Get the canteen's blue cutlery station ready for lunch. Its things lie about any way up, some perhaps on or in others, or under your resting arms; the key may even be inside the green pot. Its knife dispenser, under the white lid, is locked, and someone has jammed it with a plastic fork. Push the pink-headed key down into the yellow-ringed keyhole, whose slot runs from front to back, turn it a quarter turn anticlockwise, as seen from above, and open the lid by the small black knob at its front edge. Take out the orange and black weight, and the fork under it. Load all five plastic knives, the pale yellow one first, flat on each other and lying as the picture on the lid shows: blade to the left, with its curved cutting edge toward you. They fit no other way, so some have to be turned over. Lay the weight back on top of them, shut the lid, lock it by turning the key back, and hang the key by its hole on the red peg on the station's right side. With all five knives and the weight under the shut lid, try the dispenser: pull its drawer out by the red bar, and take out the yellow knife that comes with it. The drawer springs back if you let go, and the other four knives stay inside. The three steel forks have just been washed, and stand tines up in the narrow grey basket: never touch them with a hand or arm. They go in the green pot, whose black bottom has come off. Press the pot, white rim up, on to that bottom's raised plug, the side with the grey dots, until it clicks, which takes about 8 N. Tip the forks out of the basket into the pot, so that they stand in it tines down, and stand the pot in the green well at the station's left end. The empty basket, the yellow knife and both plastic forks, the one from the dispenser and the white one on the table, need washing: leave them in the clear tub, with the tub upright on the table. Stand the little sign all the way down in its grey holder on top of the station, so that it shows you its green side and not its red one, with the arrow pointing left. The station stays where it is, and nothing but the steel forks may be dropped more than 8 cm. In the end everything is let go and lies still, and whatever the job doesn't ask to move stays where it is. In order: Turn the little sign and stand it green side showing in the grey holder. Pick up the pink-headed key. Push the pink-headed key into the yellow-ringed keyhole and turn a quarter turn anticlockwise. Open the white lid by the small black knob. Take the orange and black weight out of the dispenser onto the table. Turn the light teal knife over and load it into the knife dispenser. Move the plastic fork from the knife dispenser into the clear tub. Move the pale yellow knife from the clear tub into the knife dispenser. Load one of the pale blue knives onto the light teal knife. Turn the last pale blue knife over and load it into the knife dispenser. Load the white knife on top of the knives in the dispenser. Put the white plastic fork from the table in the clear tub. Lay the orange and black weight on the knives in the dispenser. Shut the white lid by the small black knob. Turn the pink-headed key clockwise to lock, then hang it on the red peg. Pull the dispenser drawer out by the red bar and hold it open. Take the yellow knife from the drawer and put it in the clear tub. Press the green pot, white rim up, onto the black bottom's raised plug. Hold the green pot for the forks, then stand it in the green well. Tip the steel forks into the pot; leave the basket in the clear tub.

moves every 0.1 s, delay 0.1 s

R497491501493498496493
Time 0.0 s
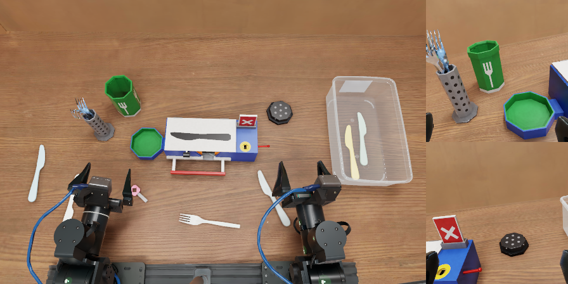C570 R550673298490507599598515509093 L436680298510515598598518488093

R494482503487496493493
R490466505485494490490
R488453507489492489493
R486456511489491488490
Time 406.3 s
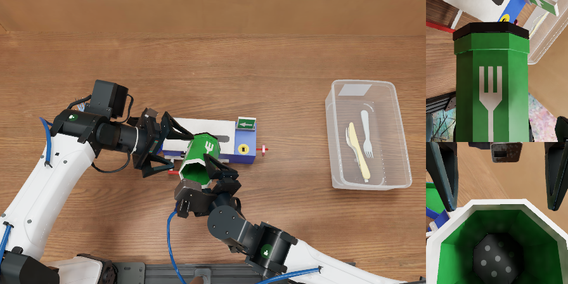C570 R491666294454530584550431552072 L483664302582557499550429550093

L502504497
L501502499
L500501499
hold
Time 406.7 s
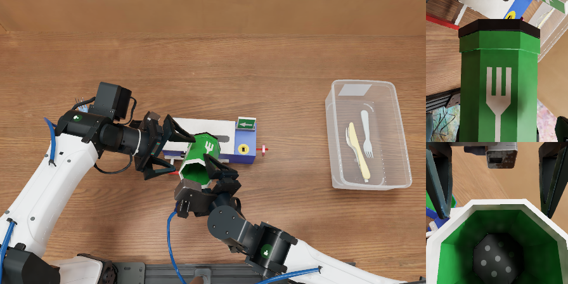C570 R491666294454530584550431552072 L484666301582557497550430551093

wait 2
L507504499
L513507499499500499500
L515508497
L512506497497499499500
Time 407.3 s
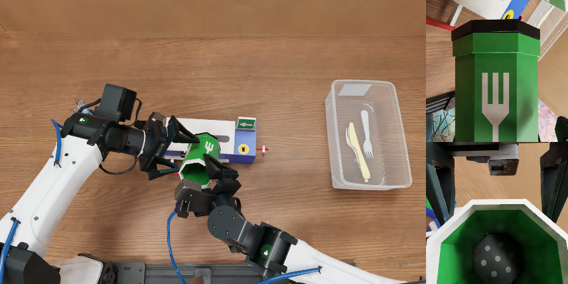C570 R491666294454530584550431552072 L487667301583556497550429550093

L509505498497499500500
L507505498
L507505499
L507506499
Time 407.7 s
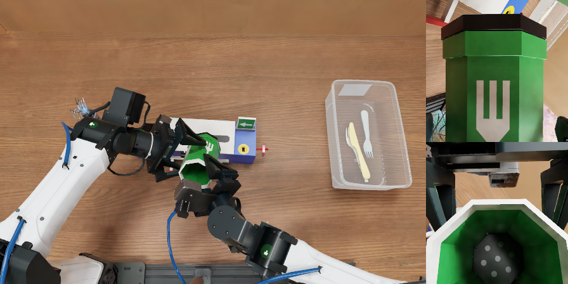C570 R491666294454530583550431552072 L490669300583555496549429551093

L506506500
L505506500
L503505501
L501504501
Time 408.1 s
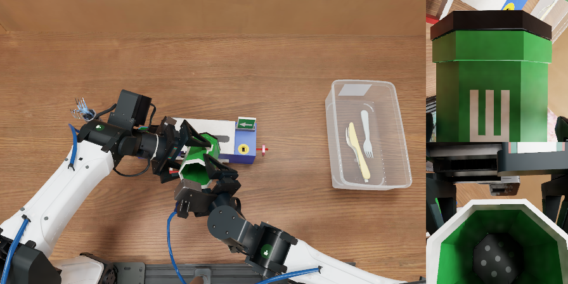C570 R490666294454530583550431553072 L493670300584554495549429551093

L499503502
L499502502
L499502502
L499502502
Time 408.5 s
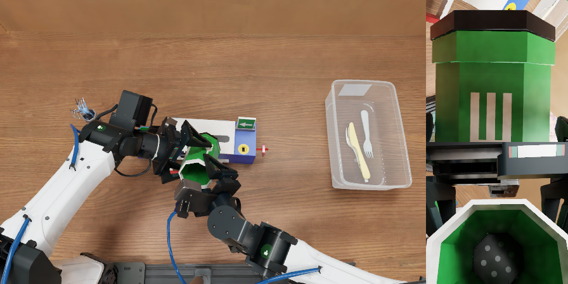C570 R490666294454530583550431553072 L493671300584555496549430552093

hold
hold
hold
hold
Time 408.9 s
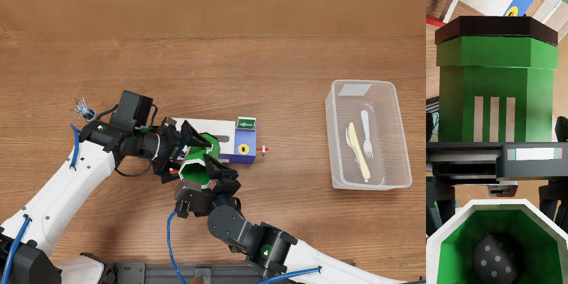C570 R490666294454530583550431553072 L493671300583556496549430552093

hold
L500499500500500499460
L500499500500500499460
L500499499500500500460
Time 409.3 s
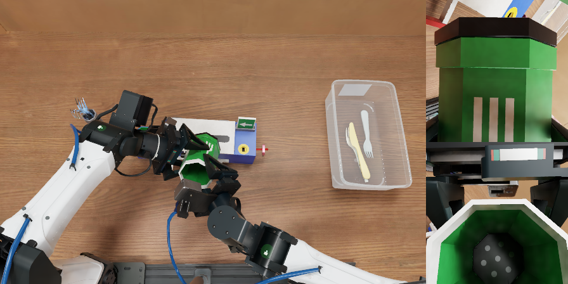C570 R490666294454530583550431553072 L493671300583556496549430552072

L500499499500500500460
L500499500500500500460
hold
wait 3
R500500500500500500521
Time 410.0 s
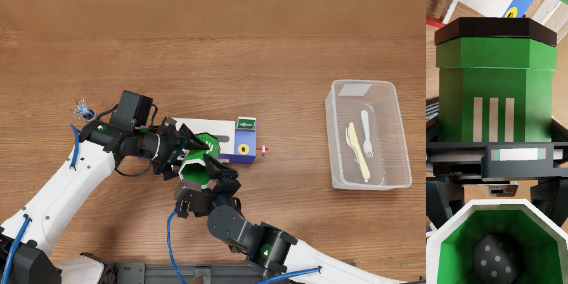C570 R490666294454530583550431553072 L493671300583556496549430552072

R500500500500500500521
R500500500499500500518
R500502500 L501497499
L501496498
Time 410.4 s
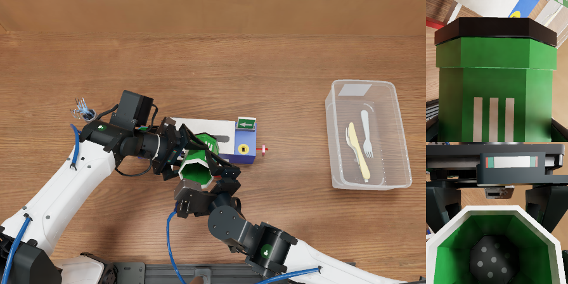C570 R490665294453529584551431552092 L492672301582557497550431553072

L502496498
L502496498
L501496498
R499498500 L490487499501496497490
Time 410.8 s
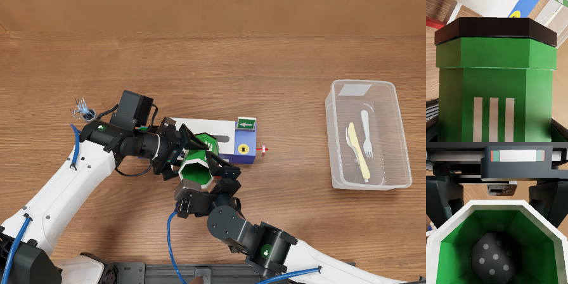C570 R491666294454530583550431553092 L492672301582557497550431553072

R499497500 L478478500501491497490
R499497500 L467469500502487497490
R499497501 L472470503504488498490
R503494492 L471472502504488498490
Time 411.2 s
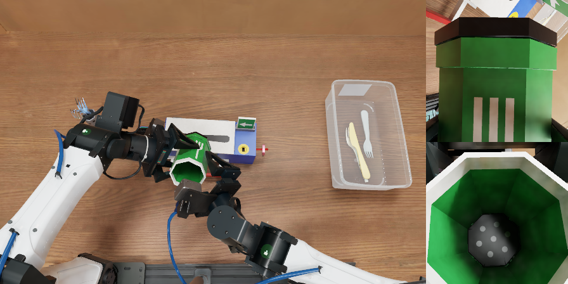C570 R491666294454531583550431553092 L486667300583556503544431557072

R508492484 L468475502502487498490
R512488478 L461473503503484498490
R512488486502503503500 L472478503504488498490
R504494494501504505500 L472480502504488498490
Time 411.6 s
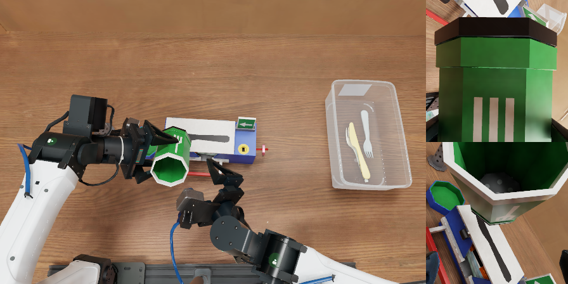C570 R492664288451532581548432555092 L476661300582555515535430562072

R497501499500504505500 L467482502503486498490
R493504499499502506500 L460481502503484498490
R484510507498502507494 L459482501504484498490
R475514515497501509494 L461485501505485498490
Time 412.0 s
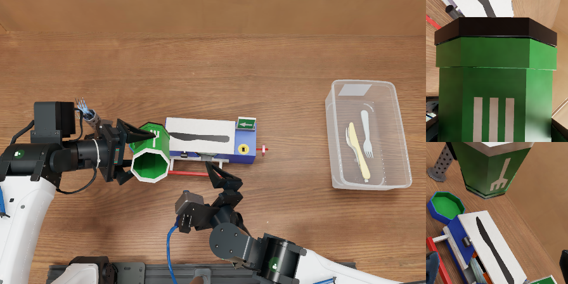C570 R489662287450527582554436554091 L465656301580553528523430567072

R470522519496501508500 L461486502506485499490
R479518514496500505500 L473489500505490500490
R478515515496499507495 L472492499505490500490
R472509518497499510495 L468492500505489500490
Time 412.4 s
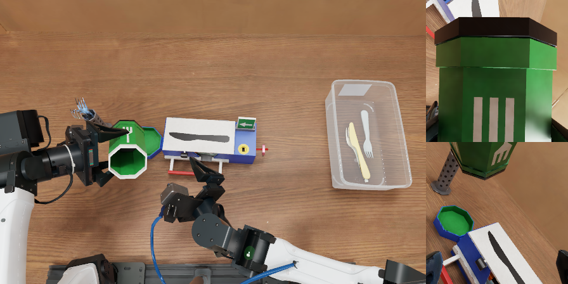C570 R480667291448525581559442556086 L453653302575552542511429569072

R466513521497499511500 L462492500505486500490
R476514515497499507500 L473493500505490500490
R477514515496499507495 L473493500506490501490
R473511518496499509495 L469493499505489500490
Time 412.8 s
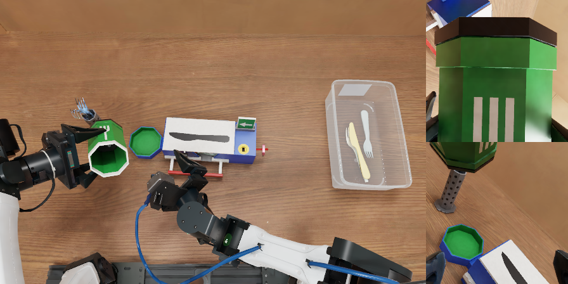C570 R471670297445522581565450557083 L443652302569551552501428570072

R467513522496499511500 L463494499504486500490
R477513516497499507500 L473495499504490501490
R477514516496499507495 L473496500505490501490
R473512519497499510495 L469497500505489500490
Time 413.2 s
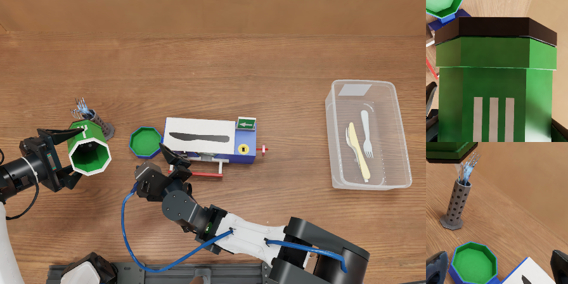C570 R460674303442518580569459560077 L432651302560549563489427568072

R467515522496499512500 L462499499504486500490
R478517516496499507500 L472499500504490501490
R478516516496499507500 L471502501503490500490
R474512519497500510500 L467505501503488499490
